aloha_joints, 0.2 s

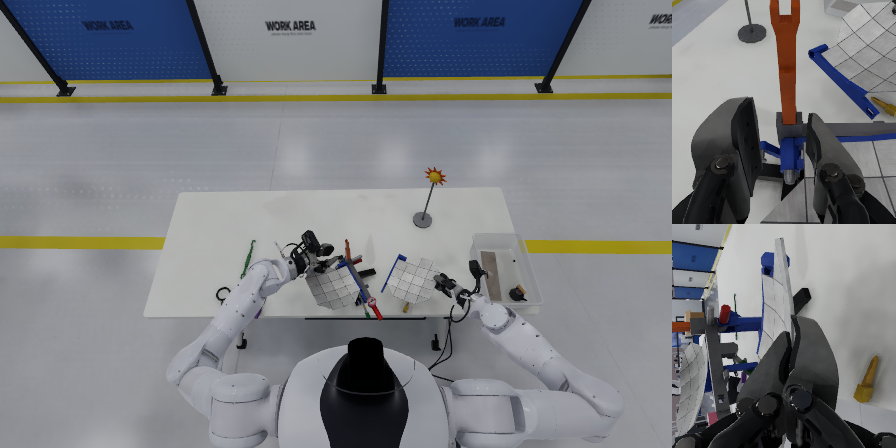R joints -72 -16 47 -100 41 -12 7, 458 -283 154, 75 56 -35, -6 -47 -88, 2. L joints 53 -47 -52 -96 42 -32 -14, 495 70 258, 45 -86 -22, -89 -46 -1, 29. Camera -94 26 1335, 55 3 -84, 2 -100 -3
[0.931, -0.823, -0.916, -1.672, 0.742, -0.553, -0.246, 0.24, -1.259, -0.287, 0.819, -1.742, 0.710, -0.213, 0.129, 0.02]

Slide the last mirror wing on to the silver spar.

[0.931, -0.823, -0.916, -1.673, 0.742, -0.553, -0.246, 0.25, -1.104, -0.346, 0.839, -1.654, 0.690, -0.134, 0.391, 0.00]
